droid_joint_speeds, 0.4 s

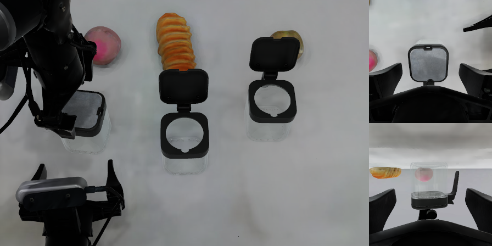R joints 74 162 -115 92 -67 -51, 324 175 55, 96 5 -26, -5 100 1, 98. L joints -19 125 -97 2 66 -101, 412 175 115, 2 -2 -100, -99 15 -2, 99. Camera 3 6 749, 51 0 -86, 0 -100 0

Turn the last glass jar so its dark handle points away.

[0.00, 0.00, 0.00, 0.00, 0.00, 0.00, 0.00, 0.00, 0.00, 0.00, 0.00, 0.00, 0.00, 0.00]
